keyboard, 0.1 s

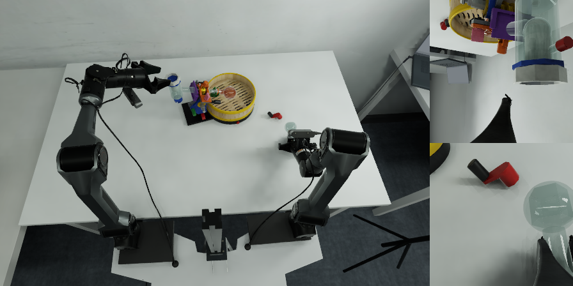R 306 904 495, -2 54 84, 100 1 2, 20. L -192 649 598, 71 50 50, -57 0 82, 63. Camera 924, -1 89 46, 100 1 0

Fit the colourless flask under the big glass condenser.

R> r4 x14
